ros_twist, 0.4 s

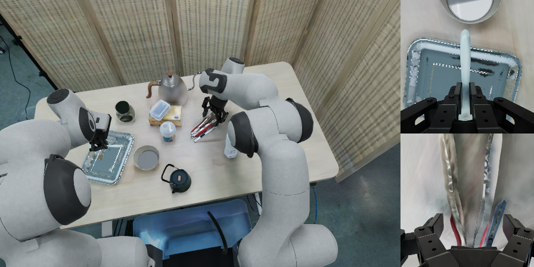R 613 -99 30, -28 32 -90, -77 -64 1, 70. L 442 353 158, -1 -8 -100, -100 8 0, 9. Camera -41 -26 1096, 48 -2 -88, -6 -100 -1

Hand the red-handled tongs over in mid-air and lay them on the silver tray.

right_twist: {linear: {x: -0.001, y: 0.000, z: -0.008}, angular: {x: 0.01, y: -0.01, z: 0.00}}
right_gripper: {position: 0.025}
left_twist: {linear: {x: -0.018, y: -0.133, z: 0.015}, angular: {x: -0.52, y: 0.05, z: 0.01}}
left_gripper: {position: 0.000}
